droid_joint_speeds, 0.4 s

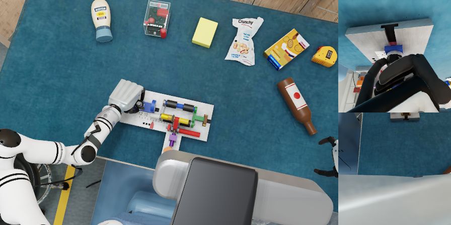R joints 31 -37 -14 -105 -77 59 25, 333 -422 191, 4 57 -82, 100 -6 0, 72, tips -32 59 139, -35 144 137, -30 80 72, -46 83 67, -64 89 60. L joints -44 -90 -14 -95 35 53 44, 411 152 43, -10 -58 -81, 99 -16 0, 30, tips 34 78 134, 39 124 133, 32 81 71, 49 85 65, 65 90 57. Camera 194 1 1125, 19 4 -98, 20 -98 0

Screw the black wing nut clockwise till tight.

[0.00, 0.00, 0.00, 0.00, 0.00, 0.00, 0.00, 0.22, 0.000, 0.000, 0.000, 0.000, 0.000, 0.000, 0.000, 0.000, 0.000, 0.000, 0.000, 0.000, 0.000, 0.000, 0.000, 0.00, 0.00, 0.00, 0.00, 0.01, 0.00, -0.01, 0.18, 0.004, -0.044, 0.010, -0.001, 0.048, 0.007, 0.000, 0.000, 0.000, 0.000, 0.000, 0.000, 0.000, 0.000, 0.000]
